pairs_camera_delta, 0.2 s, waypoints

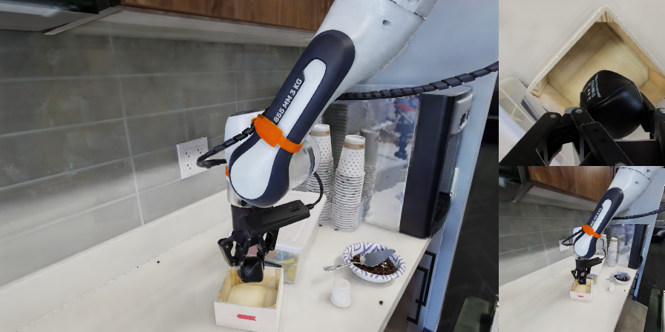R 4 227 633, 4 95 31, -85 19 -49, 46. Camera 526, -4 -95 -32

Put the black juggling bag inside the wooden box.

position x=-2 y=+29 z=+12 rotation rx=+0.3 ry=-0.3 rz=+0.4 grip=-39
